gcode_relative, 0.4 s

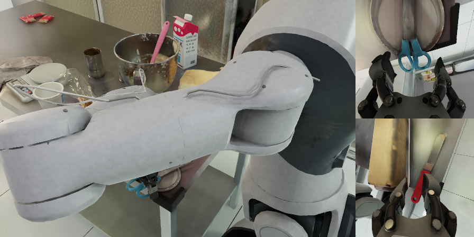R 210 -408 102, 63 43 -64, 33 -90 -28, 31. L 257 236 21, 0 0 -100, -93 36 0, 87. Camera -102 600 677, 43 -62 -65, -82 -57 0

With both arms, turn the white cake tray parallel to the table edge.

T1 G91 G1 X0.0 Y0.0 Z0.0 A0.0 B0.0 C0.0 S31.7
T2 G91 G1 X4.6 Y-11.6 Z39.4 A-1.5 B1.2 C-3.3 S88.4
